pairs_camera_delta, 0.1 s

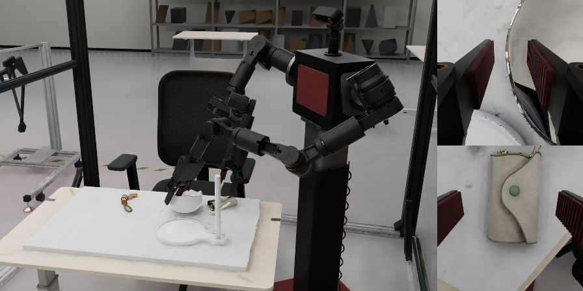R 26 184 1991, -29 94 16, -50 -29 82, 81. L -183 212 1924, -41 75 51, 75 -3 66, 31. Camera 920, 0 -94 -34

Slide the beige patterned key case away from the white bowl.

R: position x=-3 y=-2 z=+1 rotation rx=-0.2 ry=+0.8 rz=+0.4 grip=+4 | L: position x=+0 y=+0 z=+0 rotation rx=+0.0 ry=+0.0 rz=+0.1 grip=+1
